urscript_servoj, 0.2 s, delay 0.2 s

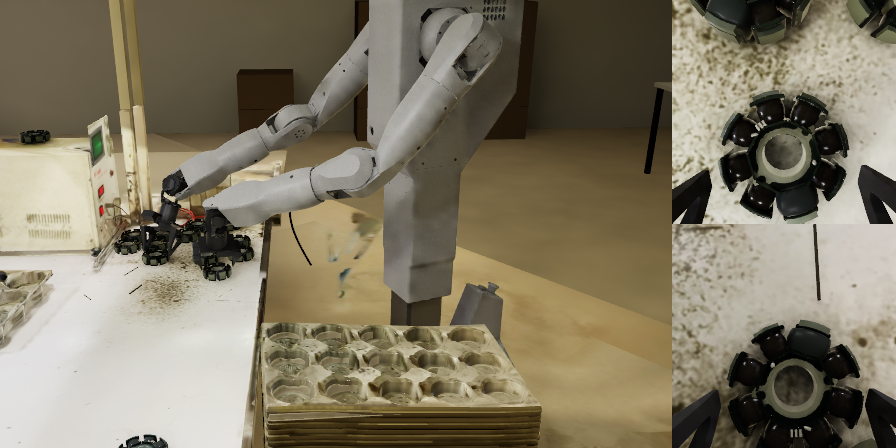R joints -35 -26 25 32 4 -12 48, 719 -386 36, 41 38 -83, 68 -73 0, 89. L joints 40 -1 -60 -43 -20 18 58, 581 -179 44, -7 -40 -91, -99 15 0, 89. Torso joints -130. Base. Head 0 63. Camera 1004 1691 858, -37 -86 -34, -92 40 0
servoj([-0.6061, -0.4610, 0.4320, 0.5584, 0.0766, -0.2014, 0.8441]) # right
rq_move(3) # right
servoj([0.6907, -0.0190, -1.0527, -0.7561, -0.3493, 0.3220, 1.0080]) # left
rq_move(3) # left
set_torso([-0.130])
set_base([0.000, 0.000, 0.0000])
set_head([0.0000, 1.0979])

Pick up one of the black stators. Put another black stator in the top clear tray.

servoj([-0.6435, -0.4321, 0.4425, 0.4722, 0.0860, -0.1602, 0.8328]) # right
servoj([0.7105, -0.0353, -1.1059, -0.7092, -0.3027, 0.3061, 0.9773]) # left
set_base([0.000, 0.000, 0.0005])
